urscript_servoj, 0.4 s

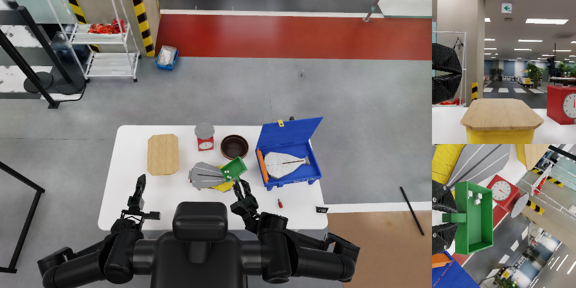R joints 8 -69 45 -145 -19 29 -48, 379 -172 184, 94 20 -28, 34 -74 59, 14. L joints 27 65 -31 -124 -35 39 39, 411 305 163, 99 -10 0, -1 -1 -100, 0. Camera -88 -32 1374, 49 -2 -87, 0 -100 2
servoj([0.1345, -1.2052, 0.7845, -2.5267, -0.3309, 0.5005, -0.8362]) # right
rq_move(217) # right
servoj([0.4708, 1.1364, -0.5384, -2.1724, -0.6147, 0.6875, 0.6827]) # left
rq_move(255) # left

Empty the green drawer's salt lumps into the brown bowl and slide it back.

servoj([-0.0775, -1.1879, 0.7430, -2.5016, -0.2710, 0.6663, -0.6305]) # right
rq_move(255) # right
